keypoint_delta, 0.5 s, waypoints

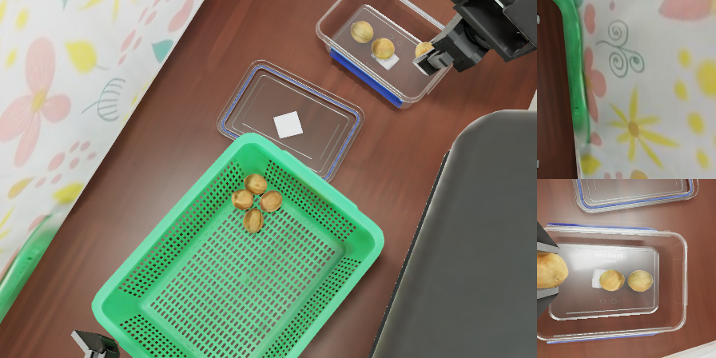R 242 722 346, -21 97 16, 64 1 76, 31. L -251 618 -86, -67 57 47, 57 0 82, 107. Camera 840, 0 98 21, 100 0 0

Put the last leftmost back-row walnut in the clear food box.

R509512508517501519490500486
